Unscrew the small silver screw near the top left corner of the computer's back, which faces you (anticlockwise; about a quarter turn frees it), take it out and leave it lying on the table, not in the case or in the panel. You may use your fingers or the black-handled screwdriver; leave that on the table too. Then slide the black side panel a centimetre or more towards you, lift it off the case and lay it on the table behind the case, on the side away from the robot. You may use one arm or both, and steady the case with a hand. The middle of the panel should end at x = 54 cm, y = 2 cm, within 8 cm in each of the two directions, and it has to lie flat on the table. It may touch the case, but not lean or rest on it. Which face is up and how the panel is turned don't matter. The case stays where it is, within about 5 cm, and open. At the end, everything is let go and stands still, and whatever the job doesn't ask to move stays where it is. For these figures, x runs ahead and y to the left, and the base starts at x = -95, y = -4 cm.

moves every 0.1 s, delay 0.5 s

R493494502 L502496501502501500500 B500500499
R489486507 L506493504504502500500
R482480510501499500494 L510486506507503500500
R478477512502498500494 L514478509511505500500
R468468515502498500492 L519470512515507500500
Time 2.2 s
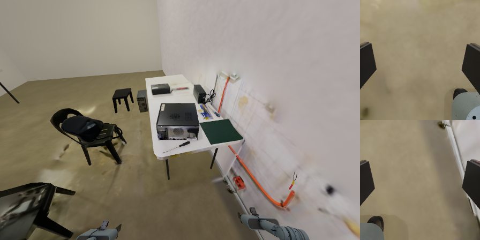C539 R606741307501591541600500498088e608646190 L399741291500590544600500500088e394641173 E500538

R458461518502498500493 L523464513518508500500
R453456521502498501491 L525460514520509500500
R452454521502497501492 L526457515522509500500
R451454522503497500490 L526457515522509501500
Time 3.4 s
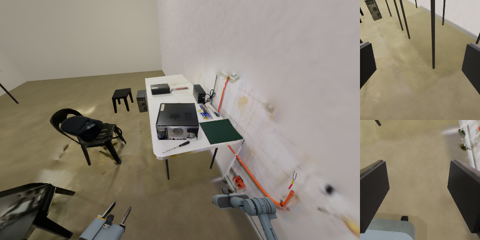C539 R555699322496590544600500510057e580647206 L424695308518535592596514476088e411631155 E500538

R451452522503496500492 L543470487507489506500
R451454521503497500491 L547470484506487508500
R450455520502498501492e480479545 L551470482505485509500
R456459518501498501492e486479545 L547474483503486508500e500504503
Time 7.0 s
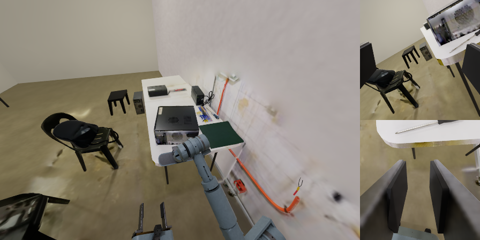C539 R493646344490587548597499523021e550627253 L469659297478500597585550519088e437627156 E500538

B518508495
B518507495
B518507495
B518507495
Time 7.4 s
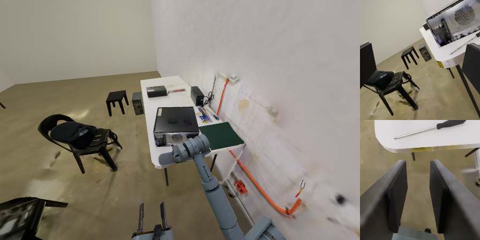C539 R493646344490587548597499523021e550627253 L469659297478500597585550519088e437627156 E500538

B517508495
B517508495
B517508495
B518508495
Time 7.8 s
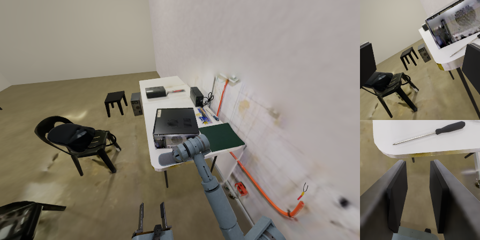C539 R493646344490587548597499523021e550627253 L469659297478500597585550519088e437627156 E500538

B518508495
B518508495
B518508495
B518508495
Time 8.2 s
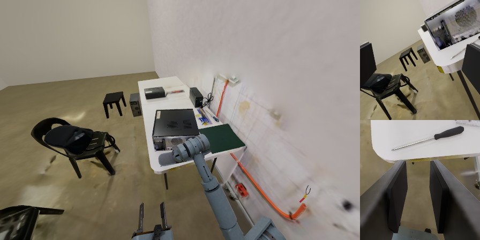C539 R493646344490587548597499523021e550627253 L469659297478500597585550519088e437627156 E500538

B518507495
B518507495
B517507495
B517508495
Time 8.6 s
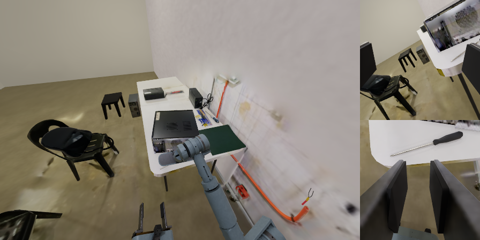C539 R493646344490587548597499523021e550627253 L469659297478500597585550519088e437627156 E500538

B517508495
B518508495
B518508495
B518508495
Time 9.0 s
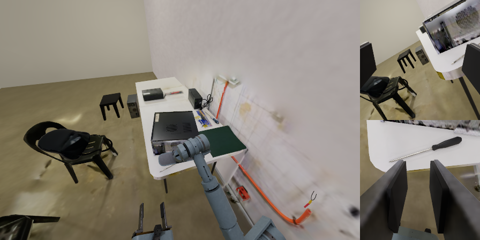C539 R493646344490587548597499523021e550627253 L469659297478500597585550519088e437627156 E500538

B518508495
B518508495
B518508495
B518508495
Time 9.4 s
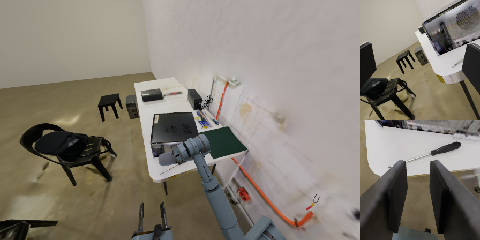C539 R493646344490587548597499523021e550627253 L469659297478500597585550519088e437627156 E500538

B517508495
B517508495
B517508495
B518507495
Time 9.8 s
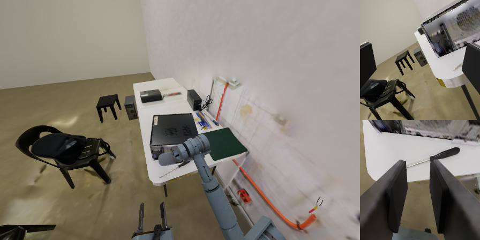C539 R493646344490587548597499523021e550627253 L469659297478500597585550519088e437627156 E500538

B518507495
B518507495
B518508495
B518508496
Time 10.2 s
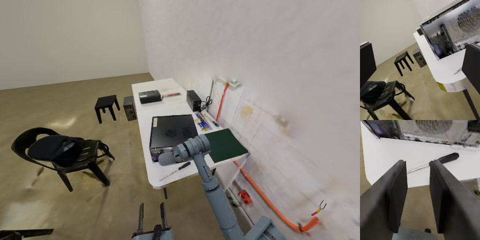C539 R493646344490587548597499523021e550627253 L469659297478500597585550519088e437627156 E500538

B518508495
B518508495
B517508495
B517508495
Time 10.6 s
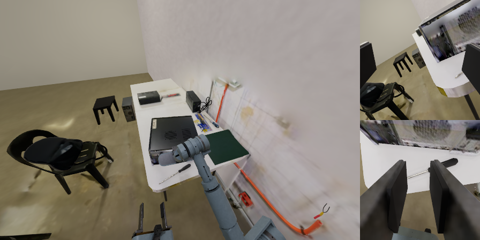C539 R493646344490587548597499523021e550627253 L469659297478500597585550519088e437627156 E500538

B517508495
B518508495
B518508495
B518508495
